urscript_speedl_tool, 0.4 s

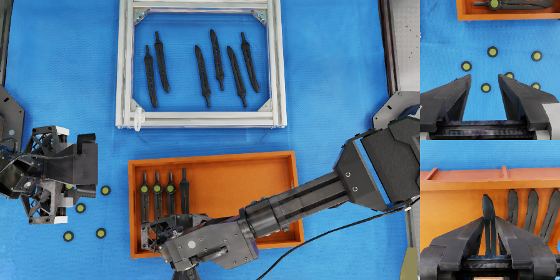R -13 750 -25, 1 99 11, -100 2 -4, 12. L -203 670 59, 30 95 0, 6 -2 -100, 31. Camera 787, 4 98 19, 100 -4 0

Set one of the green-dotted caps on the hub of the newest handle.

speedl(in_tool([0.000, 0.000, 0.000, 0.00, 0.00, 0.00]), a=5) # right
rq_move(255) # right
speedl(in_tool([-0.086, 0.015, 0.067, -0.17, 0.14, 0.52]), a=5) # left
rq_move(133) # left
